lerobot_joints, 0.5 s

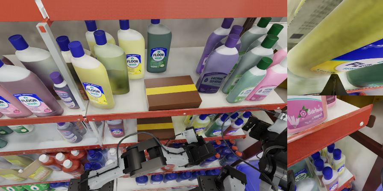R joints -32 24 51 -46 0 0, 168 -413 325, 80 -50 -33, -53 -85 0, 97. L joints -78 142 95 8 -43 -76, 235 -248 43, 79 -42 -45, -2 -75 66, 0. Camera -86 77 821, 62 -3 -78, -3 -100 2
{"right_j1.pos": -31.8, "right_j2.pos": 23.6, "right_j3.pos": 50.6, "right_j4.pos": -46.5, "right_j5.pos": 0.0, "right_j6.pos": 0.1, "right_grip.pos": 99, "left_j1.pos": -78.1, "left_j2.pos": 141.7, "left_j3.pos": 95.2, "left_j4.pos": 8.3, "left_j5.pos": -43.4, "left_j6.pos": -76.3, "left_grip.pos": 0}

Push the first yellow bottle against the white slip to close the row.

{"right_j1.pos": -31.8, "right_j2.pos": 23.6, "right_j3.pos": 50.6, "right_j4.pos": -46.5, "right_j5.pos": 0.0, "right_j6.pos": 0.1, "right_grip.pos": 100, "left_j1.pos": -76.3, "left_j2.pos": 142.4, "left_j3.pos": 96.3, "left_j4.pos": 8.1, "left_j5.pos": -43.8, "left_j6.pos": -75.4, "left_grip.pos": 0}
